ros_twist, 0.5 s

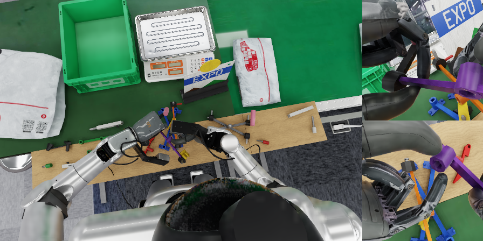R 283 30 158, -45 83 -33, 75 16 -64, 25, tips 66 138 105, 67 143 131, 26 100 80, 23 99 84, 8 124 87. L 316 71 144, 24 -29 -93, -47 80 -37, 5, tips 35 -139 96, 21 -129 141, -11 -109 87, -17 -111 85, -26 -133 88. Camera 155 10 1008, 22 -3 -98, -13 -99 0

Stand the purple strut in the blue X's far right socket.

right_twist: {linear: {x: -0.005, y: 0.014, z: -0.007}, angular: {x: 0.00, y: 0.00, z: 0.00}}
right_gripper: {position: 0.026}
right_thumb: {thumb_x: 0.000, thumb_y: 0.000, thumb_z: 0.000}
right_index: {index_x: 0.000, index_y: 0.000, index_z: 0.000}
right_middle: {middle_x: 0.000, middle_y: 0.000, middle_z: 0.000}
right_ring: {ring_x: 0.000, ring_y: 0.000, ring_z: 0.000}
right_little: {little_x: 0.000, little_y: 0.000, little_z: 0.000}
left_twist: {linear: {x: 0.000, y: 0.000, z: 0.000}, angular: {x: 0.00, y: 0.00, z: 0.00}}
left_gripper: {position: 0.000}
left_thumb: {thumb_x: 0.000, thumb_y: 0.000, thumb_z: 0.000}
left_index: {index_x: 0.000, index_y: 0.000, index_z: 0.000}
left_middle: {middle_x: 0.000, middle_y: 0.000, middle_z: 0.000}
left_ring: {ring_x: 0.000, ring_y: 0.000, ring_z: 0.000}
left_little: {little_x: 0.000, little_y: 0.000, little_z: 0.000}
